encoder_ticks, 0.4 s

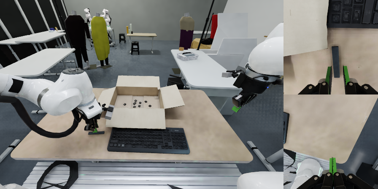R joints -1 -44 -9 -148 -6 104 -24, 314 -474 214, 0 0 -100, 34 -94 0, 0. L joints -29 -24 -3 -160 0 136 58, 308 228 55, 0 0 -100, -100 -7 0, 25. Camera -53 -23 574, 79 -1 -61, 0 -100 2
2035,1549,1947,359,1978,3233,1777,0,1719,1771,2016,230,2044,3591,2708,25

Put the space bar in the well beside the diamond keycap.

2035,1549,1947,359,1978,3233,1777,0,1727,1789,2022,220,2052,3620,2715,25
